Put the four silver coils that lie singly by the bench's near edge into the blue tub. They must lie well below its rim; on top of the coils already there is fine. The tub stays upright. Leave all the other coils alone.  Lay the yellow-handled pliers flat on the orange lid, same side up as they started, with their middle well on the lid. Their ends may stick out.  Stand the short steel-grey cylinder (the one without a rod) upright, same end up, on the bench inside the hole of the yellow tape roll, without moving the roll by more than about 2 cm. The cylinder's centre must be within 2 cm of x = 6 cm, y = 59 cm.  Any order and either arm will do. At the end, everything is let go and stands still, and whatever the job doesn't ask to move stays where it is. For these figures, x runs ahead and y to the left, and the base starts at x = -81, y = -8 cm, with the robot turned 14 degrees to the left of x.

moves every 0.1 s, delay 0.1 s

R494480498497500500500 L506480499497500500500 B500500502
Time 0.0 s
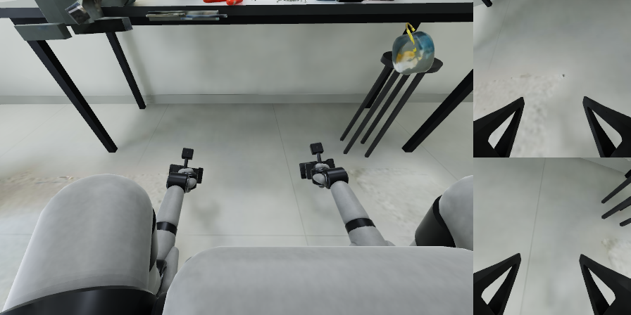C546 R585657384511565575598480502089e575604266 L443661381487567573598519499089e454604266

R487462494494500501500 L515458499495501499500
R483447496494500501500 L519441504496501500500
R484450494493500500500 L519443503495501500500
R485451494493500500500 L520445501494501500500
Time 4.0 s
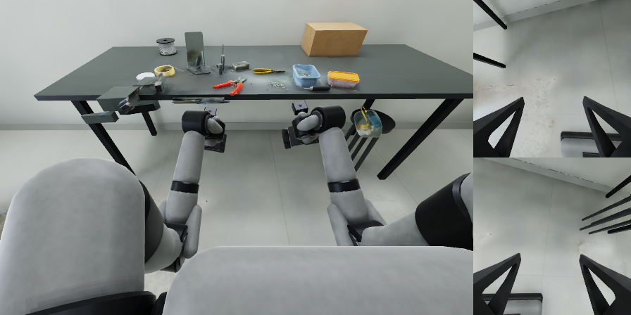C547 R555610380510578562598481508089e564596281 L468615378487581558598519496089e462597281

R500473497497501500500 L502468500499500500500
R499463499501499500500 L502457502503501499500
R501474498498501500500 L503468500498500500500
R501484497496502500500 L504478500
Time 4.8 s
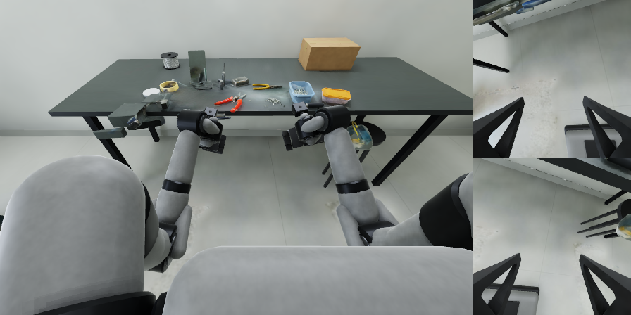C546 R562609375505579561597482516089e577593277 L476613375493582557597518486089e463593278

R505480496495500496500 L498477499499503502500
R502472493496494498500 L502468497497507502500
R497475491495495499500 L505472495497508501500
R506459491497490497500 L499455497498512503500
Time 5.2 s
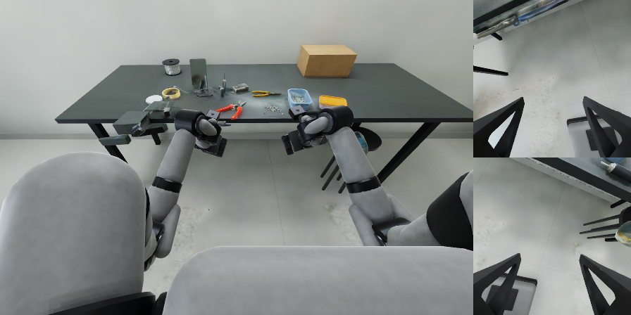C546 R556611376500582557594481527089e580591282 L471615376496584553595519477089e451590282

R501470493495495497500 L501466498499509501500
R506459492496491496500 L502454496498512501500
R500470493496495497500 L504467497498509500500
R504460490495492496500 L503456496498512502500
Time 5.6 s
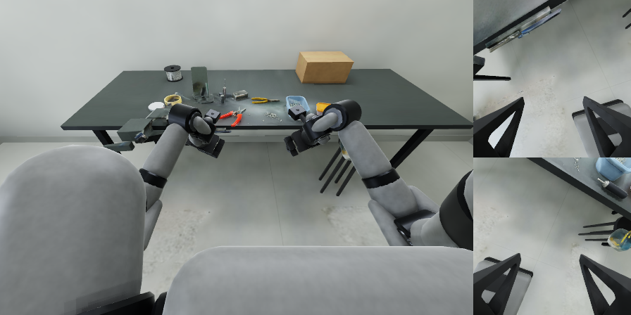C546 R556609373495585553590480540089e591583283 L471613373501586551592520465089e442583281

R501451488494488497500 L504447493496517502500e470430506
R505442486494485496500 L502436492495520502500
R506450488495485496500 L498439495497519504500
R502465485494483497500 L499453493496519503500
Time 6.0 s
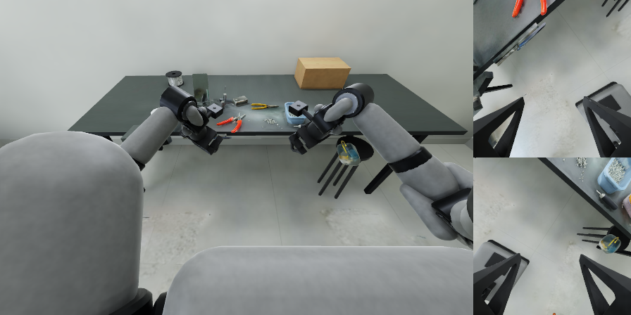C547 R554602363492589545581480555089e597570280 L468606367510590543580519443089e427569281

R502482484494483497500 L502473490495520502500e477422497
R506489486495484496500 L499483490495519503500e485431494
R505491488495484496500e511438491 L496487492496518504500
R503493487495483496500e506446491 L497488495497519503500
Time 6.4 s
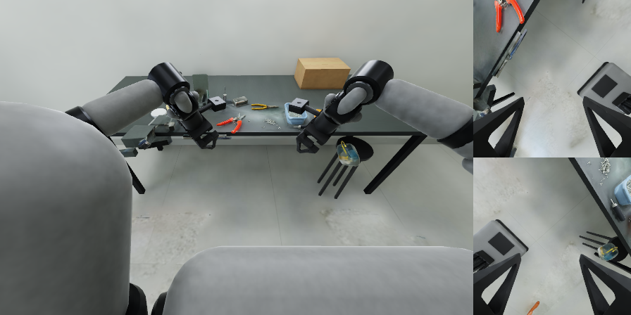C547 R553598355485594532564484576089e607546279 L469599362518593532561515422089e419543280

R505493489495484496500 L500493492495519503500
R505494489495485497500 L499495491495519503500
R502497487494484498500 L501495491495520502500
R503498486494484497500 L500496491495520503500
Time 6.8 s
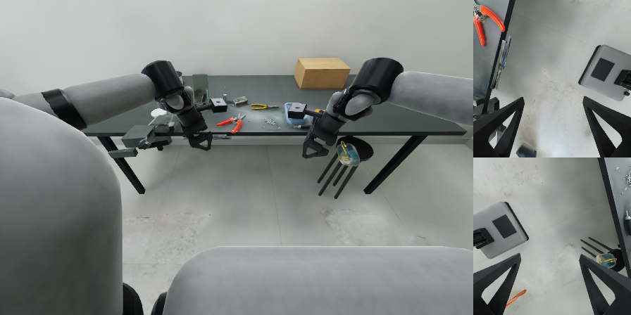C547 R553597349483596520543489590089e608530275 L469597359522595520537510408089e418532278

R503497488495485497500 L500497490495518503500
R502497490496487498500 L502497491496515502500
R502498492496490498500 L501498493497512502500
R502500495497495499500 L500499496498507502500
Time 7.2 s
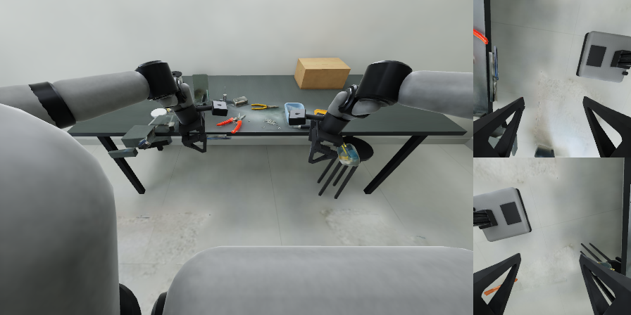C547 R553596344483598510523494597089e608524272 L469596356523597509516505401089e418528276

R501500496498495499500 L501499495498507501500
R501501494497493499500 L502499494497509501500
R501500492496492498500 L501500493497511502500
R502499493496492498500 L501500494497511502500
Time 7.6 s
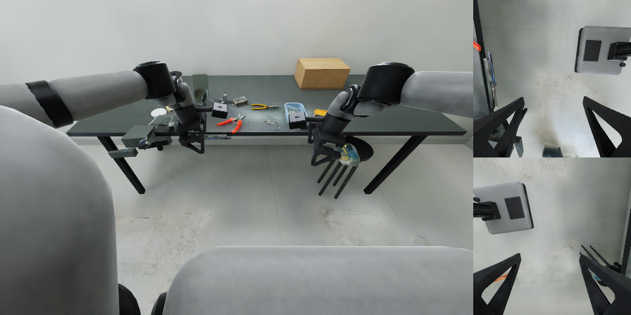C547 R553596342484599505514497599089e608522271 L469596354522597504505503400089e418527276

R502499496498495499500 L502499495498507501500
R502500499 L501499498
L502499498
L502499498
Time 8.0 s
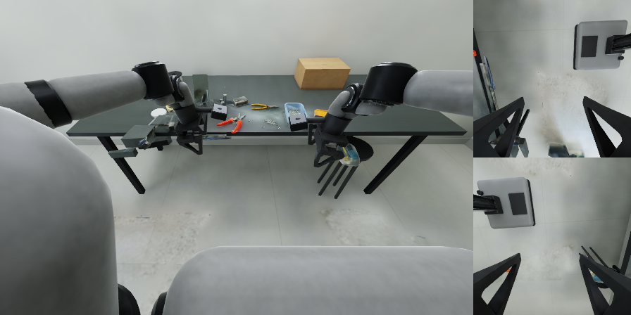C547 R553596340485599503509499600089e608521271 L469596354522598501499501400089e418526276

L502499498
L502499498
L502500499
L502500499
hold
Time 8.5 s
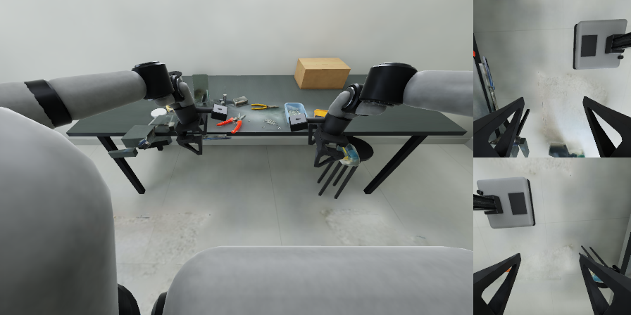C547 R554596340485599502509499600089e608521271 L469596353521598500498501400089e418526276

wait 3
B505500500
B510501500
B515501500
B518501500
B519501500
B519501500
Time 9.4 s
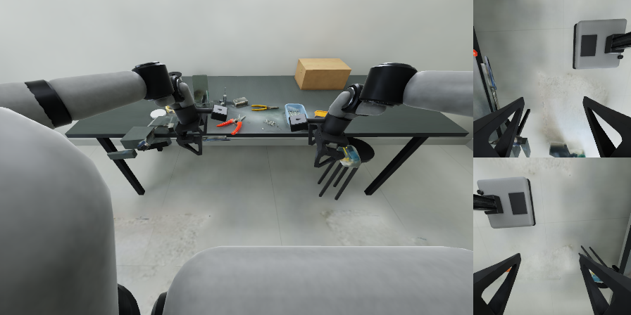C546 R559598349485599502508499600089e614522280 L474598361521598500499500400089e424528284

B520502500
B520502500
B520502500
B520502500
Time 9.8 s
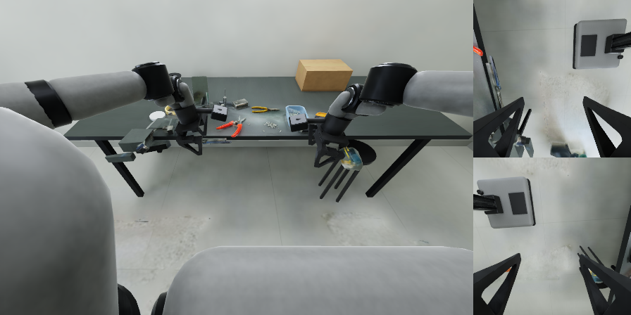C546 R554597345485599502509499600089e609521275 L470597357521598500498501400089e419527280

B519502501
B519502500
B519502500
B519502500
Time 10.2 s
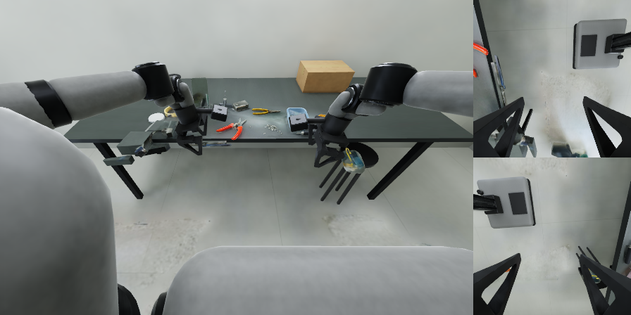C547 R557595344485599502509499600089e611520275 L472596357521598500498501400089e421525280

B519501500
B520501500
B520501500
B520502500
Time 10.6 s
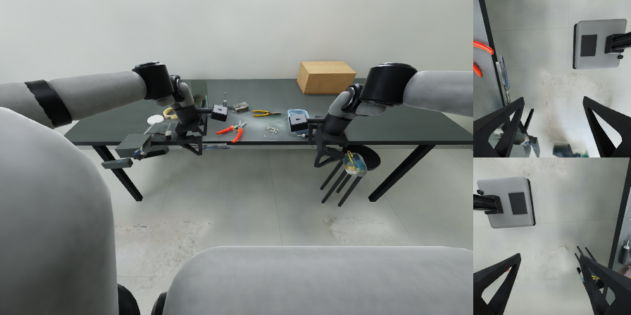C546 R555597344485599502509499600089e610522274 L470597357521598500498501400089e419527280

B519502500
B519502500
B519502500
B519502500
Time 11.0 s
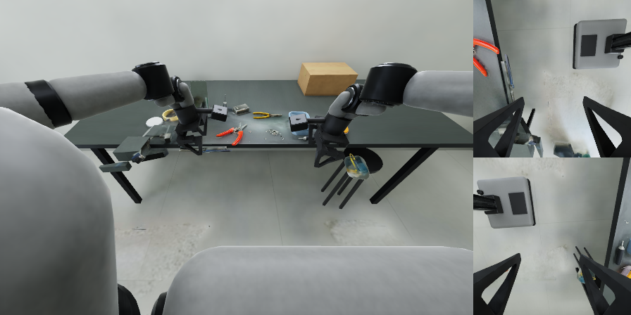C546 R551598342485599502511499599089e604522272 L466598357521598500496501400089e414528280

B520502500
B520502500
B520502500
B519502500
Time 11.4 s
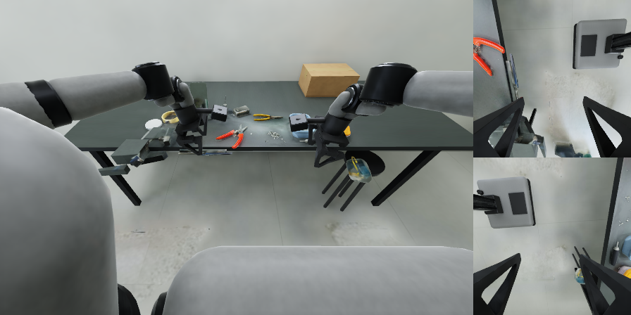C547 R555598342485599502509499600089e610523272 L470599355521598500497501400089e419528278

B519501500
B519501500
B519501500
B520502500
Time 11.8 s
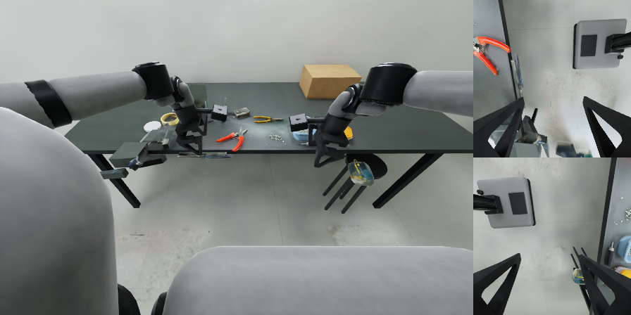C547 R554596339485599502510499599089e607521269 L469596353521598500496501400089e417526277

B520502500
B520502500
B519502500
B519502500
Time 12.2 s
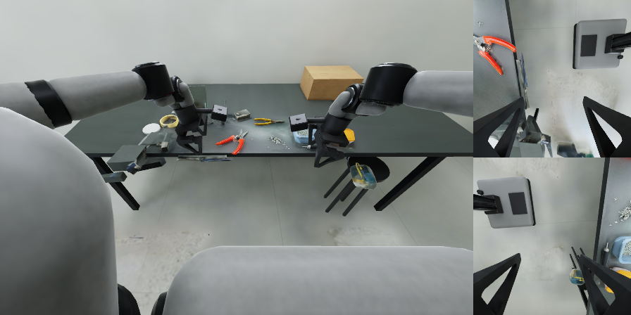C546 R555596343485599502509499600089e609521274 L470596357521598500497501400089e419526280

B519502500
B519502500
B520502500
B520502500
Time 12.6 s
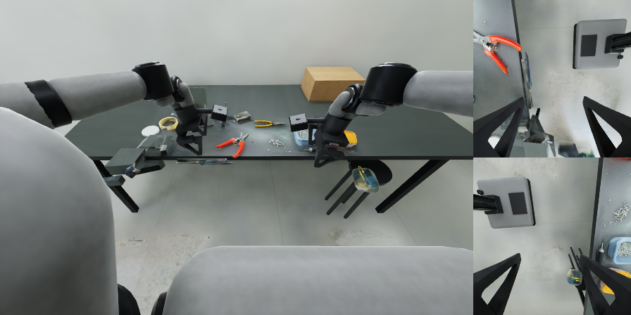C546 R557594344485599502510499600089e611519274 L473595357521598500497501400089e421524281

B520501500
B519501500
B519501500
B519502500
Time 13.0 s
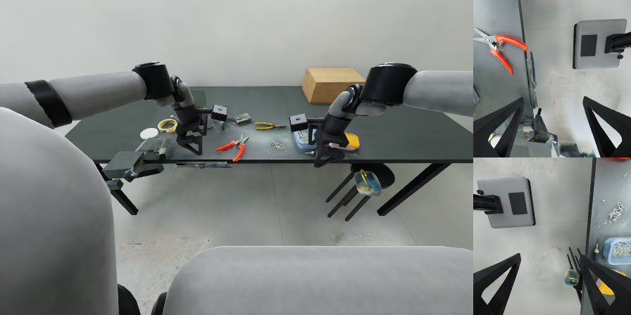C546 R555593345485599502509499600089e609517275 L470593358521598500497501400089e419523281

B519502500
B519502500
B519502500
B520502500
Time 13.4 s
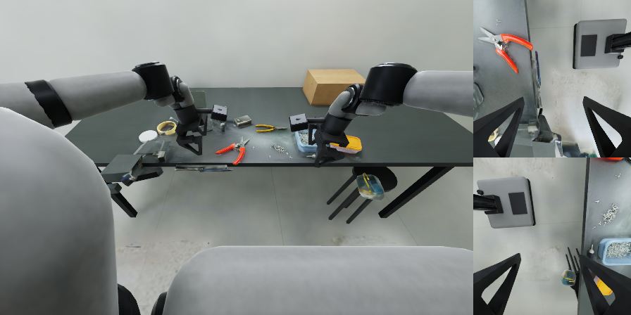C546 R558597344485599502509499600089e612522274 L473597357521598500498501400089e422527280

B520502500
B520502500
B520502500
B519502500
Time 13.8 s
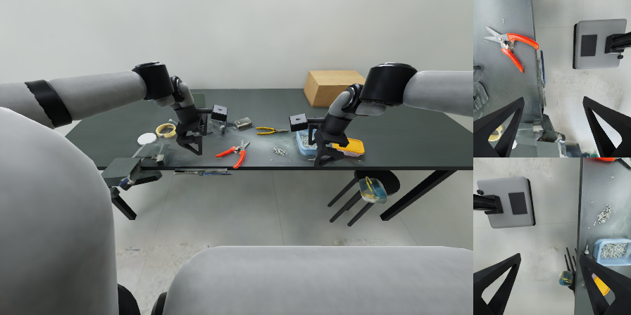C545 R556597349485599502510499600089e610522279 L471598363521598500497501400089e420527286

B519501500
B519501500
B519501500
B519502500
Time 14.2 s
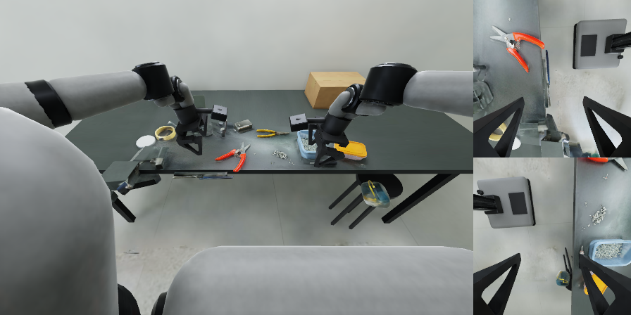C546 R554596344485599502509499600089e608520274 L469596357521598500497501400089e418526281

B519502500
B519502500
B520502500
B520502500
